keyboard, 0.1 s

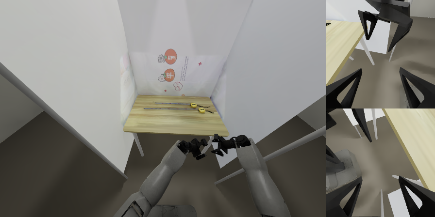R 394 736 339, -53 81 24, 42 0 91, 89. L 295 728 313, 81 56 16, 18 2 -98, 89. Base. Camera 800, 0 69 72, 100 0 0

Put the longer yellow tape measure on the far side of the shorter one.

R> d6 r2 w1 L> d1 s3 x1
